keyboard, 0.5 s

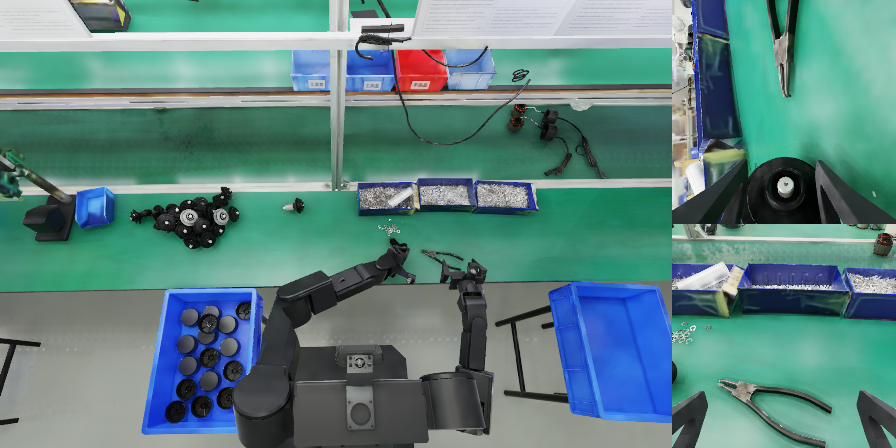R 443 1177 360, -2 35 94, 100 -2 3, 99. L 274 1259 417, 68 49 55, -23 85 -48, 45. Camera 1302, 1 92 39, 100 -1 0

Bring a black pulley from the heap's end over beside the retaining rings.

L> a4 r16 s19
